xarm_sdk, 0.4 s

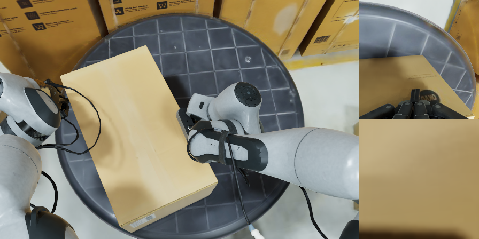R 443 -2 130, 8 34 -94, 94 28 18, 0. L 582 378 197, 34 -17 -92, 90 34 27, 0. Camera 86 82 1164, 37 -5 -93, -12 -99 0
right.set_servo_cartesian([443.2, -1.7, 129.9, 168.9, -17.1, 109.9])
right.set_gripper_position(0)
left.set_servo_cartesian([582.4, 377.5, 197.1, 163.9, 15.8, 106.4])
left.set_gripper_position(5)

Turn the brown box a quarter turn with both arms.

right.set_servo_cartesian([442.4, -0.6, 131.8, 169.0, -17.1, 110.1])
left.set_servo_cartesian([581.6, 378.9, 194.2, 164.4, 15.5, 106.4])
left.set_gripper_position(0)
